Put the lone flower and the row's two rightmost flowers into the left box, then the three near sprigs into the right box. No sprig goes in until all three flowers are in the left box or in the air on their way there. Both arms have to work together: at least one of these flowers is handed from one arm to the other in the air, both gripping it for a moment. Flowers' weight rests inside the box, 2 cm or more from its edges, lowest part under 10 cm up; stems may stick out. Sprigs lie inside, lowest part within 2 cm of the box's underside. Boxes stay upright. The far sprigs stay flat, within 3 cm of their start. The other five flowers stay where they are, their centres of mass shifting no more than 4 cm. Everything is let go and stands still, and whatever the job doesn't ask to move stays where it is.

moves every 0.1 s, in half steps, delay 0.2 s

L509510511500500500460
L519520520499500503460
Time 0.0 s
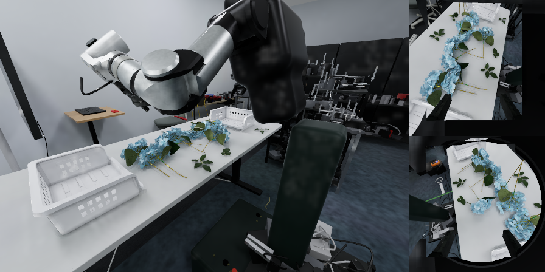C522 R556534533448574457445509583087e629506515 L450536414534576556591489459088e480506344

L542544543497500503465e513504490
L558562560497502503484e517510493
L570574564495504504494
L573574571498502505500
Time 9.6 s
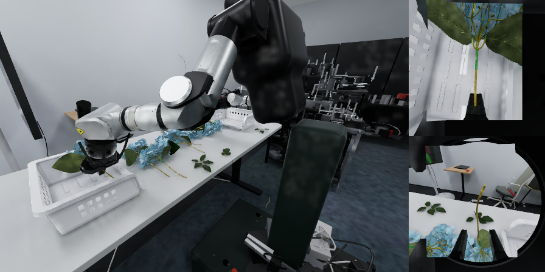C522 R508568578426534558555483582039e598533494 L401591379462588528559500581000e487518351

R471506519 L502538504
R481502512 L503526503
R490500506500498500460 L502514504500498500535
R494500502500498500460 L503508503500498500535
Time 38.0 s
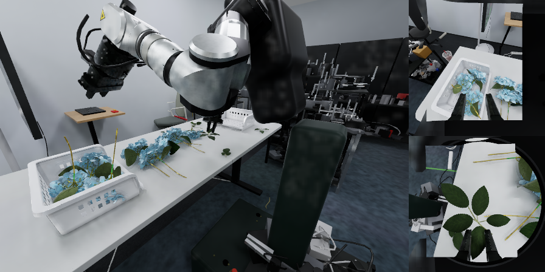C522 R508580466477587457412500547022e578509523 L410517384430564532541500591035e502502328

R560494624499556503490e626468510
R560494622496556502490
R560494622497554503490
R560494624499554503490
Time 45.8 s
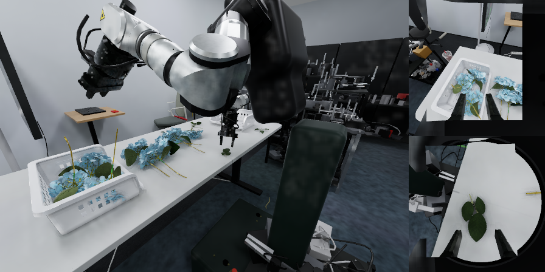C522 R533605471487594468407499536060e598523512 L410517384430564532541500591035e502502328

R500520500
R500514500
R499506498500500500460
R499502498500502500460
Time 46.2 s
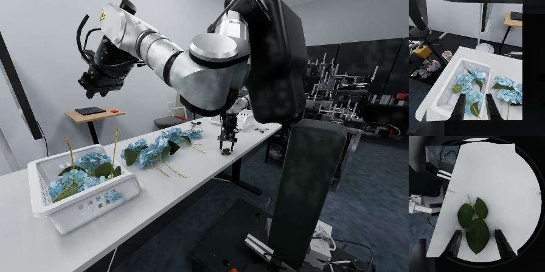C522 R533611470488594468407500536060e596523511 L410517384430564532541500591035e502502328

R499500498498500501460
R499500498498500501464
R500500500500502500464
R498500501500502500464
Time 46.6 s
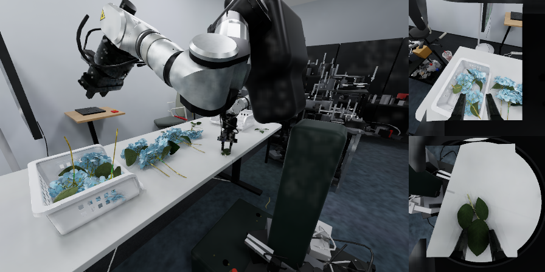C522 R533612470487594468407500535036e595524511 L410517384430564532541500591035e502502328

hold
hold
R499490498
R499482498
R500462504e501478528
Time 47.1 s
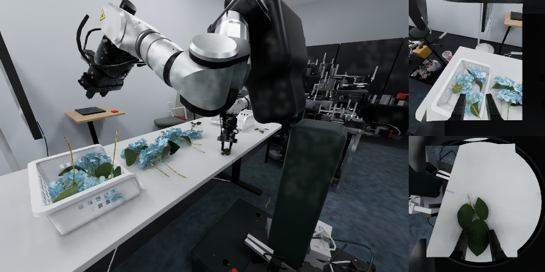C522 R533611470487594468407500536036e595523511 L410517384430564532541500591035e502502328

R503446512e504470535
R505426528
R510414539
R509408553
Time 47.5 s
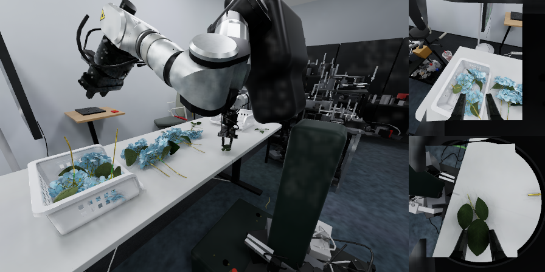C522 R534603471488594468407500536036e596519516 L410517384430564532541500591035e502502328

R512408554
R508432544
R504454531
R502478514
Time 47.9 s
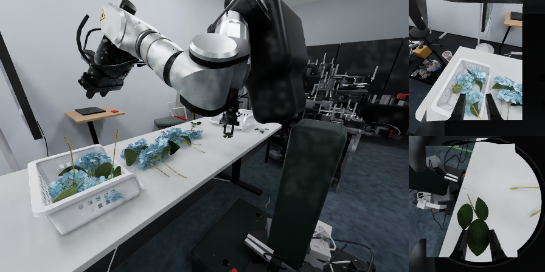C522 R536586479488594467407500536036e601510524 L410517384430564532541500591035e502502328

R499490507
hold
hold
R503498512500508500490
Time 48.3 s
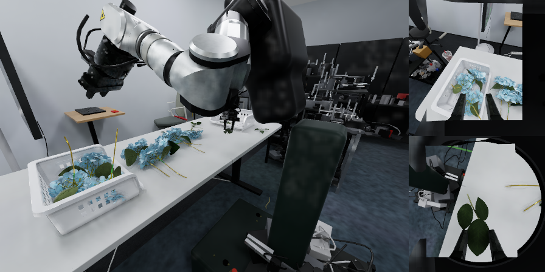C522 R537582482487594468407500536036e602506527 L410517384430564532541500591035e502502328

R506496524500518500490
R515494546498536501490
R520492563499550503490
R528492577500558500490
R528492577498560501490
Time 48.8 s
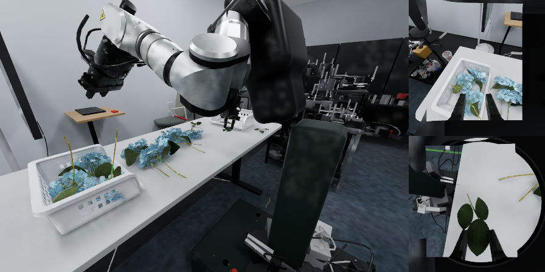C522 R538581488481593470415500553036e608503527 L410517384430564532541500591035e502502328

R527492580499560503490
R529492581501560502490
R531492580500562500490e554472484
R530492578500562500490e551478481
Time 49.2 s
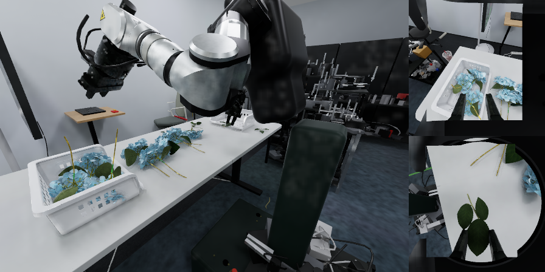C522 R542579504468593480446500584036e621496527 L410517384430564532541500591035e502502328

R528492577499560503490
R528490577501560502490
R529492581501560502490
R527494580501560502490
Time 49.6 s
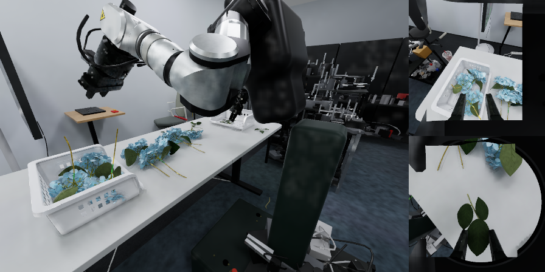C522 R547577519462592495488500599036e630491524 L410517384430564532541500591035e502502328

R526500582503562501490
R522504580503560501490e517530473
R522506578502560504490e510540472
R518506579500562504490
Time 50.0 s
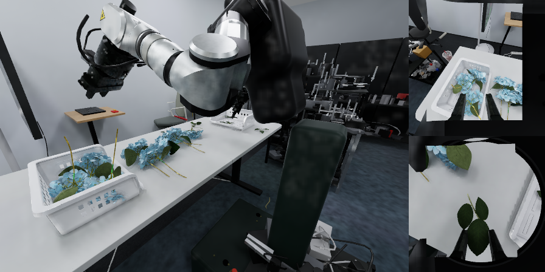C522 R552576536463592513532499595036e634490521 L410517384430564532541500591035e502502328

R520506578501562502490
R516504580503562501490
R513504579503560503490
R513504579503560503490
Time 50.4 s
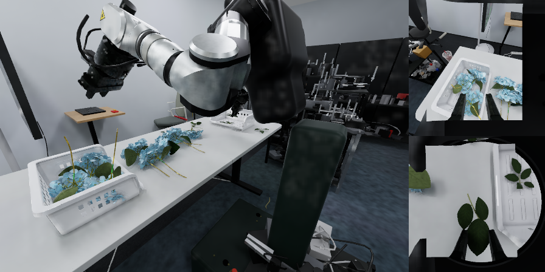C522 R557577552471591529570499571036e634498517 L410517384430564532541500591035e502502328

R515506578503560503490
R513504579503560503490e451548497
R513506577503562503490e442546500
R512508575502562504490
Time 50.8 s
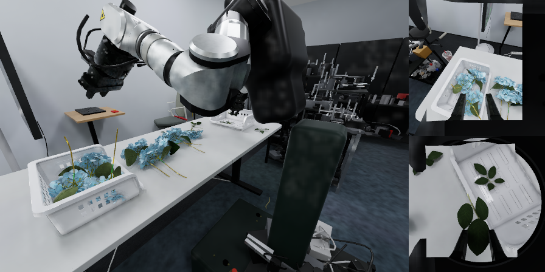C522 R561578566484590540592499540036e628505517 L410517384430564532541500591035e502502328

R510526561501560502490
R510542550503562501490
R508562529503560501490
R508572518502558499490
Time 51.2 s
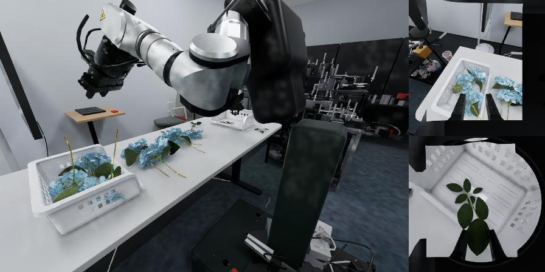C522 R565582583505589545600499490036e614513518 L410517384430564532541500591035e502502328

R505576511500546500490
R503570512500536500490
R504562509500520500490
R499556507500506500490
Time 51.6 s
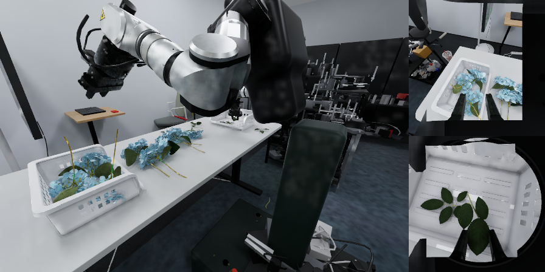C522 R568596587522588542589500454036e597518517 L410517384430564532541500591035e502502328

R499540503
R500526500
R499512503500500500516
R500504500500500500516
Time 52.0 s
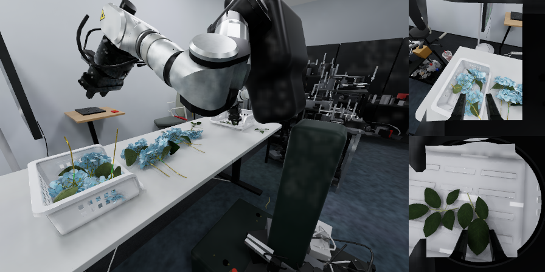C522 R569605589525588540586500448036e587518517 L410517384430564532541500591035e502502328

R497500499500500500513
hold
hold
hold
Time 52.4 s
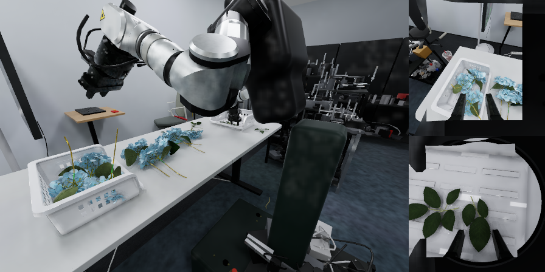C522 R568607589524588540586500448050e586518517 L410517384430564532541500591035e502502328

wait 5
R498488496
R495476493
R489446485500498500500
R486424476
R477404466500496504500
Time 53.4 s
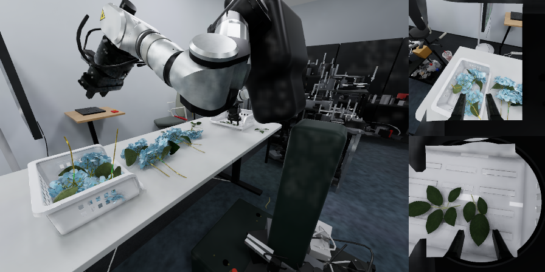C522 R568605588525588540586499449050e588518517 L410517384430564532541500591035e502502328

R476396458498494505500
R496402454497492503500
R519412451497492503500
R564436450497494503500
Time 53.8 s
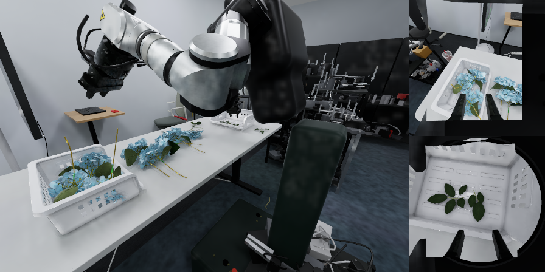C522 R563587580523589539587499450050e599519517 L410517384430564532541500591035e502502328

R594452450497494503500
R617470449496494500500
R616478452496494502500
R613500455496494502500
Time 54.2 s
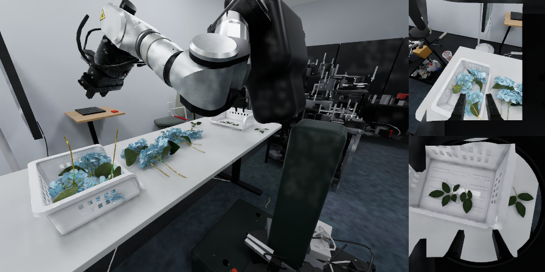C522 R572573569518591537589500455050e617517513 L410517384430564532541500591035e502502328

R609518459496494500500e596460438
R601546462494494500500e575468436
R595562467496494500500
R583584470494496500500
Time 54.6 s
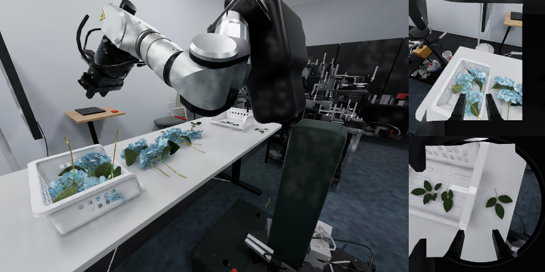C522 R596574559514593535592501460050e639510501 L410517384430564532541500591035e502502328

R574594476494496500500
R553574482
R535552485497498499500
R513524495
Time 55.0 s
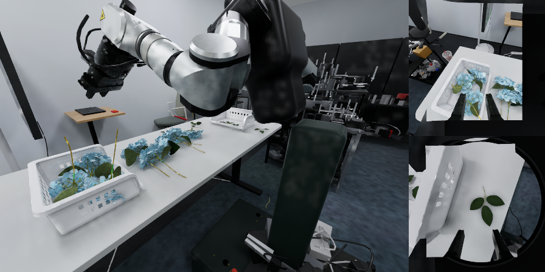C522 R611589555512594532593500464050e646509491 L410517384430564532541500591035e502502328

R507508495
hold
hold
R502508506500492500500
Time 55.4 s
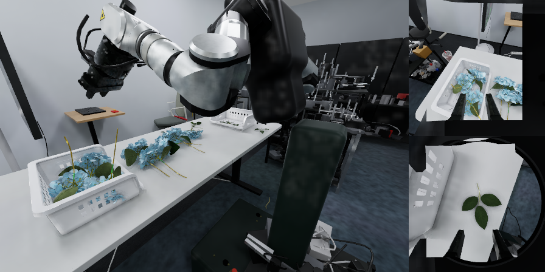C522 R614594554512594532594500465050e646509489 L410517384430564532541500591035e502502328

R506518508500484500500
R514540514500470500500
R518554518500456500500
R521554515499464498500
R517548515499474498500
